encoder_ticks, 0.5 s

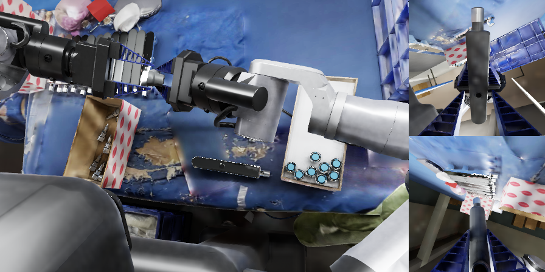R joints -60 -57 61 -119 -50 20 88, 398 82 170, 38 82 -43, -91 24 -34, 29. L joints -53 68 -38 -88 140 70 11, 380 83 213, -7 -89 -45, 90 -25 35, 46. Camera 143 -204 707, 21 30 -93, 6 -96 -29
1371,1399,2741,694,1477,2277,3049,29,1446,2822,1611,1052,3645,2846,2173,46

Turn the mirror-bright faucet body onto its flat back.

1371,1399,2741,694,1477,2277,3049,0,1448,2860,1635,1065,3674,2888,2178,48
